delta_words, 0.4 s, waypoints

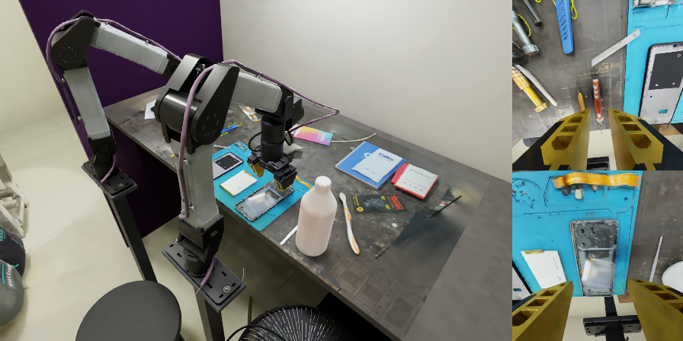R 43 547 615, 1 100 1, 70 0 -71, 71. L -199 559 834, 9 99 4, 66 -3 -75, 23. Camera 621, 0 64 77, 100 -1 0

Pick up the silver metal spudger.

R right 83 down 1 near 62 tipnear 12 ccw 5 tipleft 11 close 46 L right 19 up 46 near 26 tipaway 6 cw 25 tipright 18 open 5
